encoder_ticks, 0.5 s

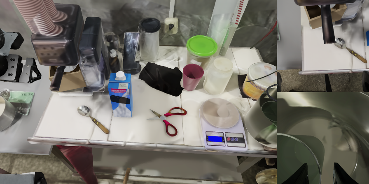R joints -26 94 69 -52 -16 -34, 324 -466 108, 31 16 -94, 18 -98 -10, 32. L joints 12 76 98 -83 6 12, 274 401 317, 49 -1 -87, -3 -100 0, 98. Camera -86 16 721, 61 7 -79, 7 -100 -4
1750,3121,2836,1453,1865,1664,32,2182,2915,3164,1100,2119,2185,98

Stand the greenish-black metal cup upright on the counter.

1755,3126,2817,1471,1867,1670,32,2182,2915,3164,1100,2119,2185,98
